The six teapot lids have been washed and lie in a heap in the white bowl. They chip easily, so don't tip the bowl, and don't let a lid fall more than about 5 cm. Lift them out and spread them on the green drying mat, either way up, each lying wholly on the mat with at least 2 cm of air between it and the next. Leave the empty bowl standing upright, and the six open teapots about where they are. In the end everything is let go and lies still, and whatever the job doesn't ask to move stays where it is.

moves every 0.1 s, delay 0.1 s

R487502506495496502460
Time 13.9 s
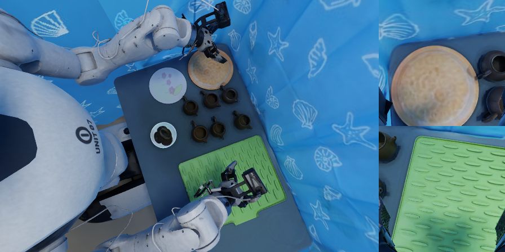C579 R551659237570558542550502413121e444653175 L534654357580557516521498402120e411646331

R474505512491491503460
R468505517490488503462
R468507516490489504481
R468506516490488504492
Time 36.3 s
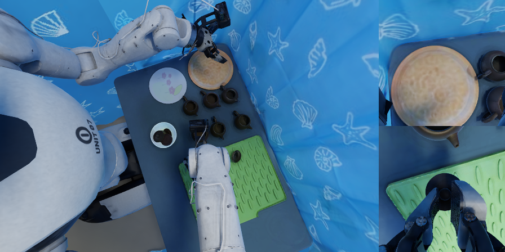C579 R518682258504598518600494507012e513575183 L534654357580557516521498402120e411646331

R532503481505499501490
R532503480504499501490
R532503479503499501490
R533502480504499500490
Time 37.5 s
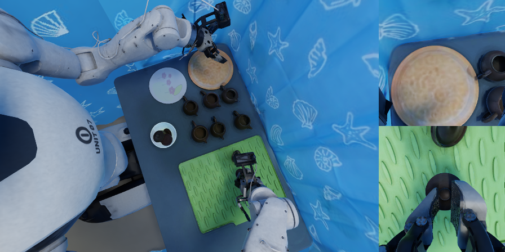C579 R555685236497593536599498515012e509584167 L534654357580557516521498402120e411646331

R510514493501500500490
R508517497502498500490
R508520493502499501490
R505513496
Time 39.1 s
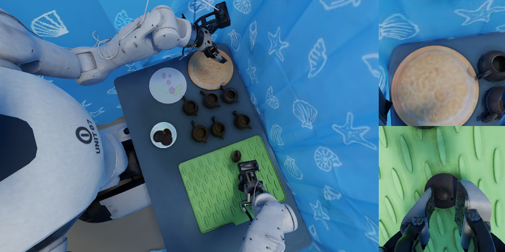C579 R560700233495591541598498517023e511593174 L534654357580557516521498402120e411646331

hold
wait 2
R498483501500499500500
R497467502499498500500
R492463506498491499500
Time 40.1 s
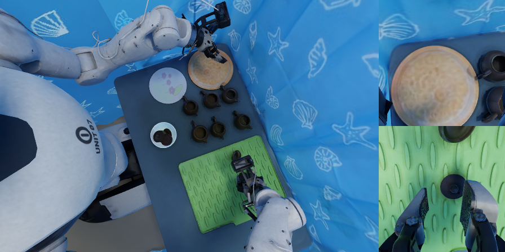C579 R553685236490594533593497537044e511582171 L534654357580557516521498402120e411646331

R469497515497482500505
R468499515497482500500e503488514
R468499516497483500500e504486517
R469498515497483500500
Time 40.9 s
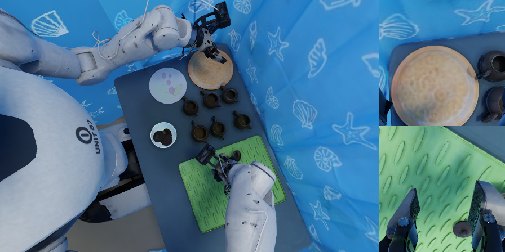C579 R527684247476595517563502577056e513576181 L534654357580557516521498402120e411646331

R470499512498482501500
R469499513499482502500
R468499515499483503500e500491528
R467499516499483504500e498490533
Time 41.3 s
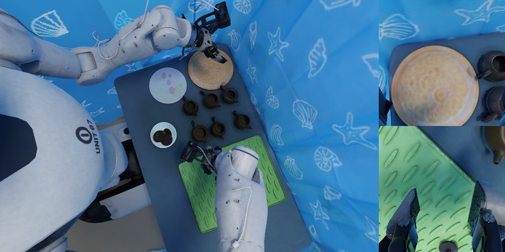C579 R515684253470595509542505591056e513572191 L534654357580557516521498402120e411646331

R470499513499482503500
R470500513500483504500
R468500515501483505500e495494531
R467500515501483505500e493492536
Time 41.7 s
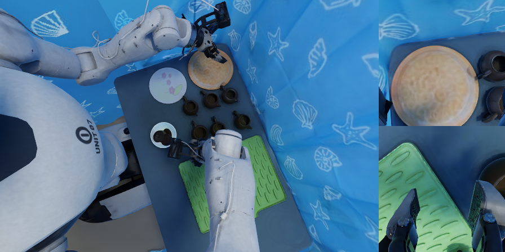C579 R502683259463593500518507598056e512570202 L534654357580557516521498402120e411646331

R471499512500483504500
R471499513501484505500
R470500515501484505500e489497533
R481501510501491503500e489493528
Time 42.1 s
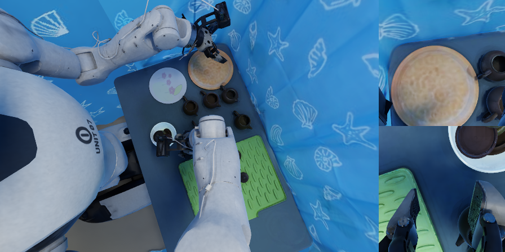C579 R489683264457590492493506600056e509569214 L534654357580557516521498402120e411646331

R486500507500492502500
R485499507501490503500
R481500510502490504500
R489501506501495503500e491497516
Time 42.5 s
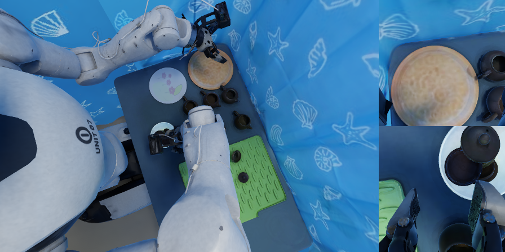C579 R482682267454588487479504598056e506567223 L534654357580557516521498402120e411646331

R491500505501496502500e491496516
R493500503500495501500
R492500505501495502500
R493500505501496502500
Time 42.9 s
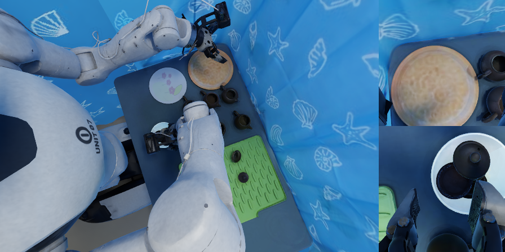C579 R477682269452586484473502596056e503567228 L534654357580557516521498402120e411646331

R492500504501496502500
R492500504501496502500
R492501504500497502500
R493501504500497501500
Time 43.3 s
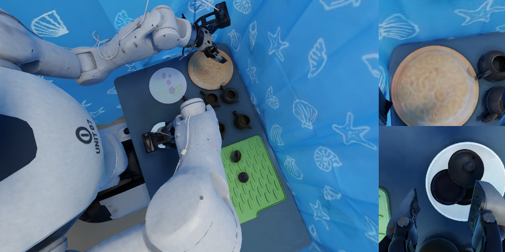C579 R475682270451585482468501595056e502568230 L534654357580557516521498402120e411646331

R495500503
R497500502
hold
hold
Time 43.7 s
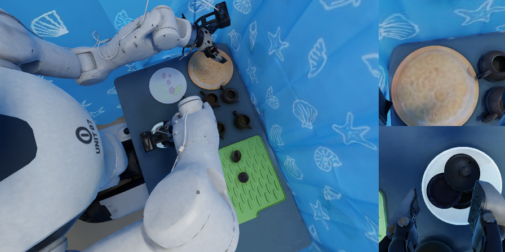C579 R473682271451585481465501594056e502568231 L534654357580557516521498402120e411646331

hold
R496504504498506497500
R494508507496512493500
R491510506495513493500
R491510506494514493500
R491510505495514493500
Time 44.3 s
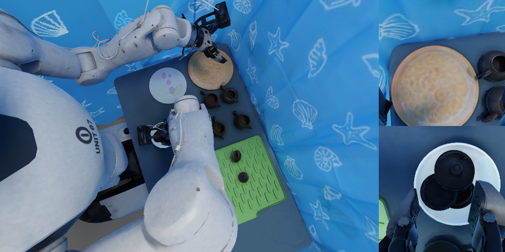C579 R472686274456589485483509598056e501569232 L534654357580557516521498402120e411646331

R491510505495514493500
R490514502496509495500e493504511
R490518499498503498500
R492516497
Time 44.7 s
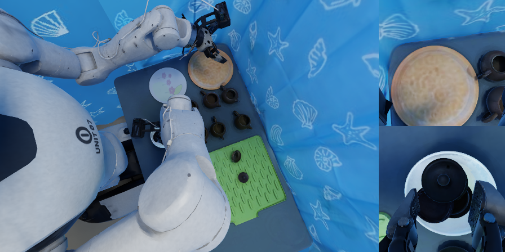C579 R469691276462591486500515599056e499571235 L534654357580557516521498402120e411646331

R495513498
R498507499500500500460
R499503499500500500460
R500501499500500499460
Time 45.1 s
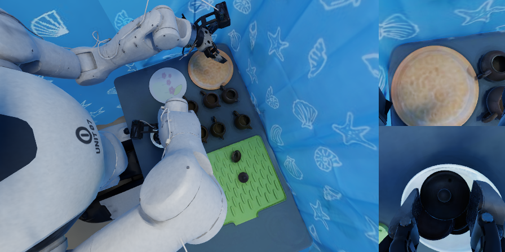C579 R467695275461591486500515599052e499574237 L534654357580557516521498402120e411646331

R500501499500500499460
R500500499500500500460e503502497
R500488499e504494493
R500477500
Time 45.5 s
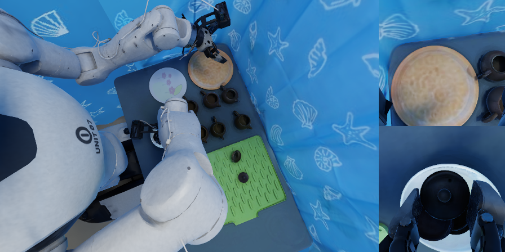C579 R467694275462591486501515599052e499573236 L534654357580557516521498402120e411646331

R501462502
R502454501
R502470501
R502490501
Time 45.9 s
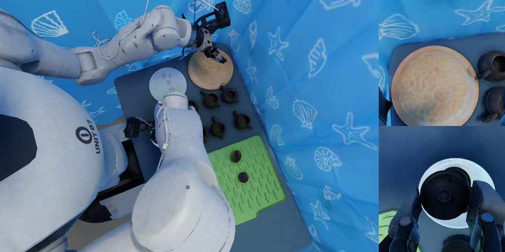C579 R467681275462591486501516599052e499564233 L534654357580557516521498402120e411646331

hold
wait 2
R511500492
R522502483501501500490
R528503478
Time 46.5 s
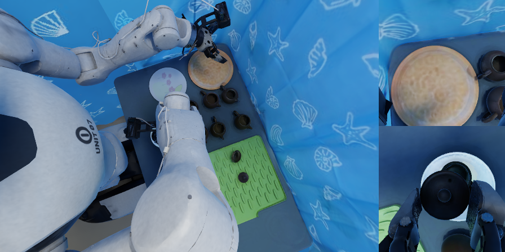C579 R470679273462591487500515599052e500562230 L534654357580557516521498402120e411646331

R527503479501502500490e506493485
R527503479501503500490e503491488
R530502478
R530502478501502500490
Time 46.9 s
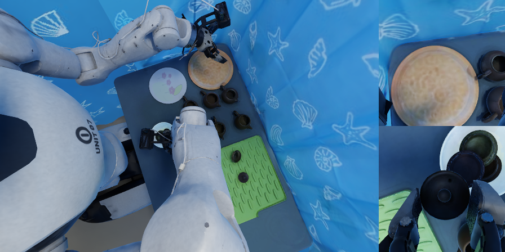C579 R480681265461591489503513599052e503560223 L534654357580557516521498402120e411646331

R529502480502503500490
R530503479502503499490e502494488
R529503480e501494492
R531502478500502499490
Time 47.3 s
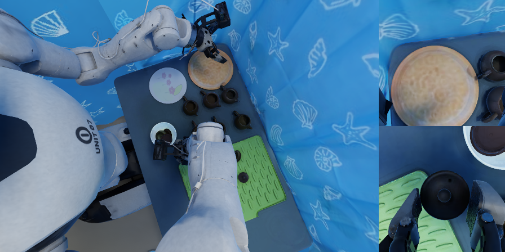C579 R491682256460592492505511599052e506559216 L534654357580557516521498402120e411646331

R530502480501503500490
R530503479502503500490
R529503479502502500490
R528503479501502500490
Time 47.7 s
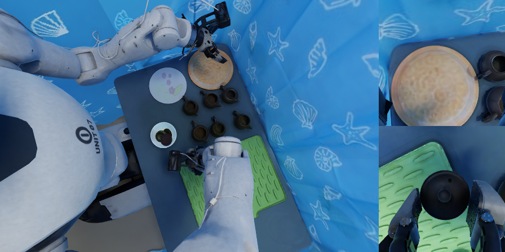C579 R503683248460592495507509599052e508559210 L534654357580557516521498402120e411646331

R529503480501503500490
R529504479501503500490
R529504478
R528504479501502499490
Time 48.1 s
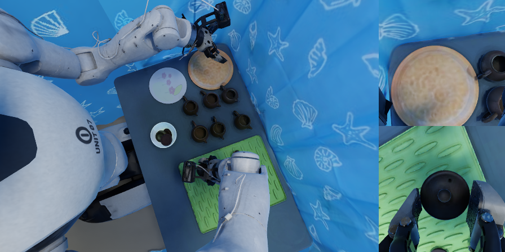C579 R515683239460592497510507599052e510562205 L534654357580557516521498402120e411646331

R529504479502503499490
R528504478501503500490
R529505478501502500490
R527511480501502500490
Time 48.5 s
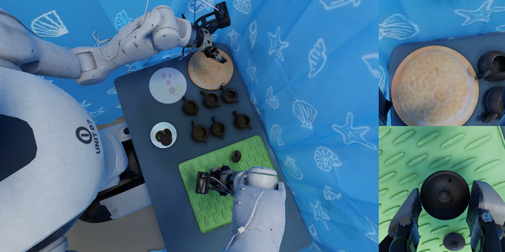C579 R526685231460592500513505599052e511565201 L534654357580557516521498402120e411646331

R525516480501502500490
R514512488
R509515492500502500490
R507518495
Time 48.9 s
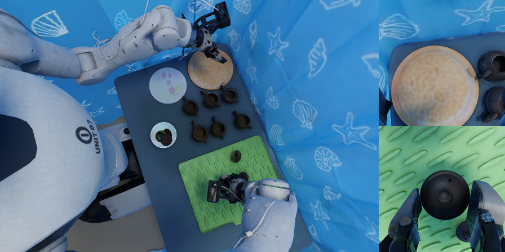C579 R534689225460592502515504599052e513572200 L534654357580557516521498402120e411646331

R506519494
R504513496
R502511498501501500490e501512495
R502511499e501512495
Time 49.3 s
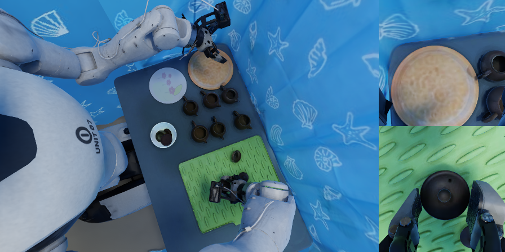C579 R536695223460591503515503599052e514578200 L534654357580557516521498402120e411646331

R501510500
R500509500
R500508500
R501508500
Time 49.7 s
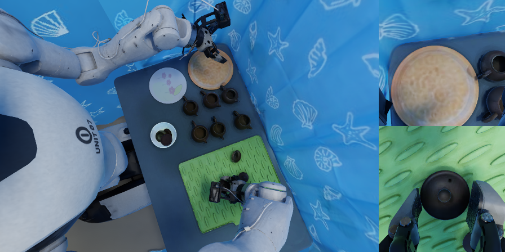C579 R536699223459591504516503599052e514581199 L534654357580557516521498402120e411646331

R501507501
R500506501
R500503501500500500514
R501500501500500500514
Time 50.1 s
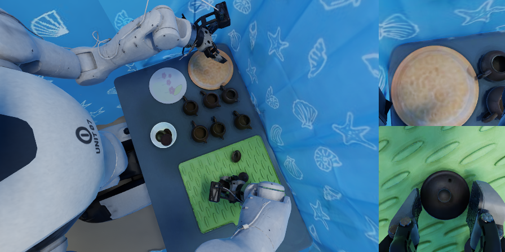C579 R537701223460591504516503599052e514584199 L534654357580557516521498402120e411646331

R501500502500500500512
R500500501
hold
hold
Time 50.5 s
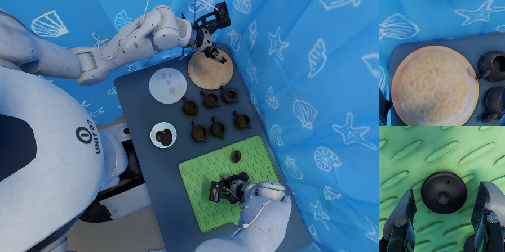C579 R537701223460591504516503599064e514582199 L534654357580557516521498402120e411646331

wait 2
R500482501500501499500
R499464502499502499500
R493458510497507496494
R486463515495511492494
R477475520496510493495
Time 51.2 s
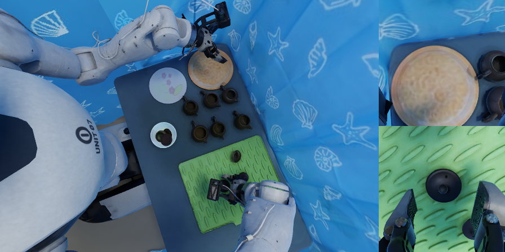C579 R535690225464593503524506597061e513571197 L534654357580557516521498402120e411646331

R476484522497509494500
R473493522497509495500
R473496523497509494500
R472497523496509494500
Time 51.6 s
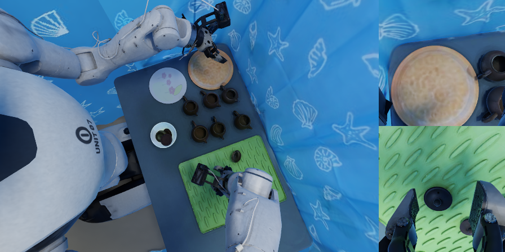C579 R525685234474597503540508591058e510561195 L534654357580557516521498402120e411646331

R472497523496509495500
R473497522497509494500
R474497522498509494500
R473497522498509494500
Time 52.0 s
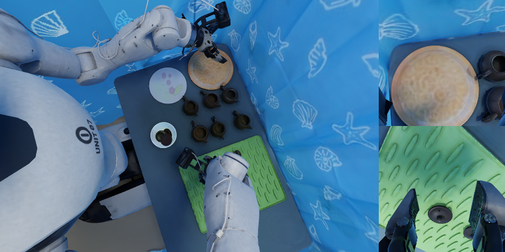C579 R514684243483599501554508583058e508556201 L534654357580557516521498402120e411646331

R474498522497510494500
R473498521497509494500
R474498522498509493500
R473498522499509493500
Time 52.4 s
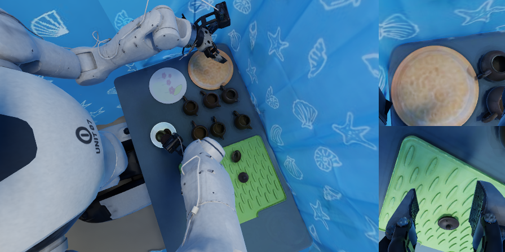C579 R504683252493600500568505573058e505553211 L534654357580557516521498402120e411646331

R473498522499509494500e496503518
R473498521499509494500e497507517
R471499522499510494500
R472500520499508495500
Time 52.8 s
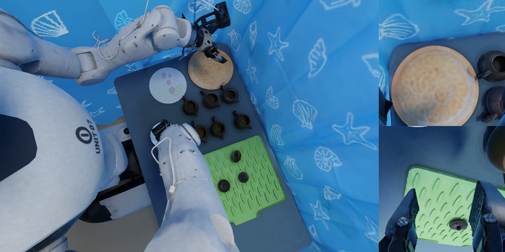C579 R494682261503600499579498562058e502554219 L534654357580557516521498402120e411646331

R477500518500506496500
R482500514500506497500
R489500508500503498500
R492500507500502498500e503509502
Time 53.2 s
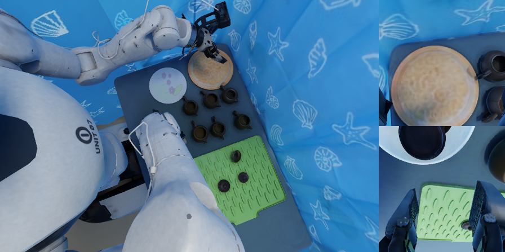C579 R486682267509600497584494554058e500556226 L534654357580557516521498402120e411646331

R493500507500503498500e504511502
R490501508501504499500
R493500506500503499500
R494500505500502499500
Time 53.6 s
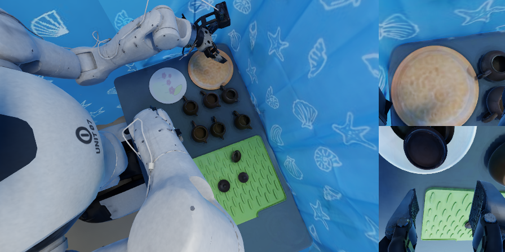C579 R483682269511599497586492550058e500558228 L534654357580557516521498402120e411646331

R495500506500502498500
R494500505500502498500e504510501
R494500505500502499500e505512499
R495501504
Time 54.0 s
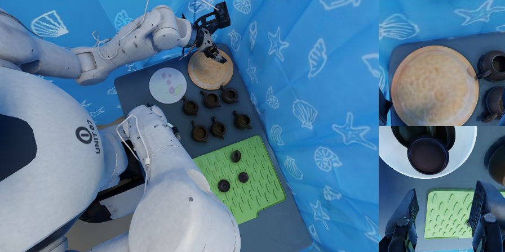C579 R481682271514599496587489548058e500560229 L534654357580557516521498402120e411646331

R499501502
hold
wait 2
R493512500499501494500
R486523501497501488500
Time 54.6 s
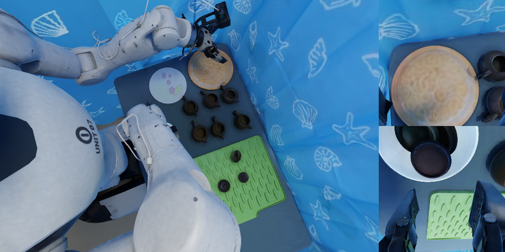C579 R480683272516599496588488546058e500563231 L534654357580557516521498402120e411646331

R484529498496498491500
R492528498498499495500e500538511
R501521498e510535497
R498517497
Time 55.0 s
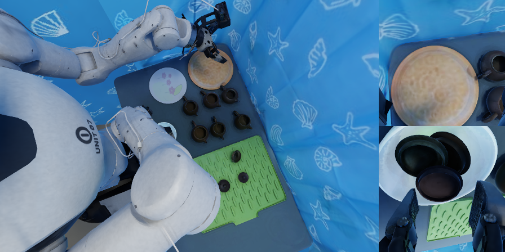C579 R477692272528596494585478548058e496573239 L534654357580557516521498402120e411646331

R500509499499500501460
R501503499499500500460e503506498
R501500500500500500460e503504497
R500500500500500500460
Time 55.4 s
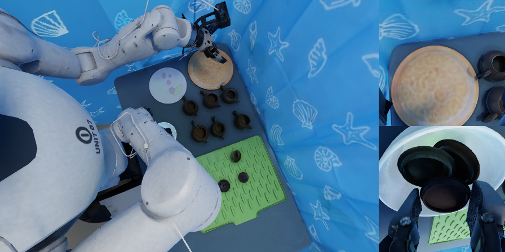C579 R477696272527596493586480548052e498578238 L534654357580557516521498402120e411646331

R500500500500500500460
R500488500
R500476500
R501463501e510484483
